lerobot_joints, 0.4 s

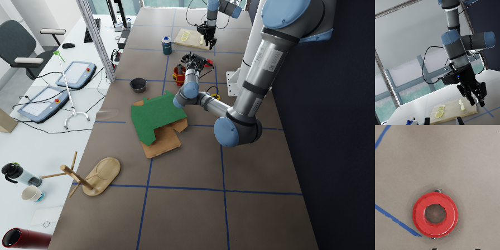R joints 22 -80 130 -97 105 42, 265 -249 146, -1 0 -100, 54 -84 -1, 48. L joints -38 -115 -83 -214 -116 -5, 387 114 320, -1 -100 -3, -92 2 -38, 35. Camera 397 1103 1008, 1 -57 -82, -100 -3 1
{"right_j1.pos": 21.9, "right_j2.pos": -80.3, "right_j3.pos": 129.6, "right_j4.pos": -97.3, "right_j5.pos": 104.5, "right_j6.pos": 41.5, "right_grip.pos": 55, "left_j1.pos": -37.9, "left_j2.pos": -114.8, "left_j3.pos": -82.8, "left_j4.pos": -213.8, "left_j5.pos": -116.1, "left_j6.pos": -4.6, "left_grip.pos": 40}

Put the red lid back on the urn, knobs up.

{"right_j1.pos": 19.9, "right_j2.pos": -81.8, "right_j3.pos": 122.7, "right_j4.pos": -88.6, "right_j5.pos": 103.2, "right_j6.pos": 46.4, "right_grip.pos": 57, "left_j1.pos": -37.9, "left_j2.pos": -114.8, "left_j3.pos": -82.8, "left_j4.pos": -213.8, "left_j5.pos": -116.1, "left_j6.pos": -4.6, "left_grip.pos": 40}
